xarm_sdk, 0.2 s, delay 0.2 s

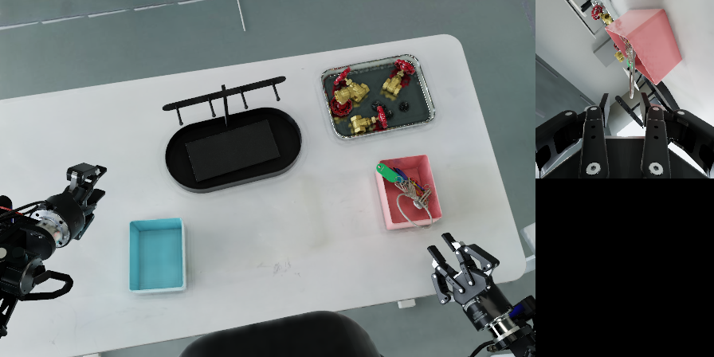R 244 -380 120, 94 28 -18, -31 55 -77, 39. L 467 219 190, 64 -37 -67, 59 -33 74, 47. Camera 83 -16 1194, 31 -6 -95, -20 -98 0
right.set_servo_cartesian([243.9, -379.6, 119.8, -103.0, 37.5, -81.3])
right.set_gripper_position(378)
left.set_servo_cartesian([466.9, 218.7, 189.8, 132.5, 0.2, 60.5])
left.set_gripper_position(457)

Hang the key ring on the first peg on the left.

right.set_servo_cartesian([246.3, -379.9, 107.5, -103.7, 38.2, -82.4])
right.set_gripper_position(379)
left.set_servo_cartesian([466.6, 220.7, 190.2, 132.4, 0.0, 60.5])
left.set_gripper_position(466)
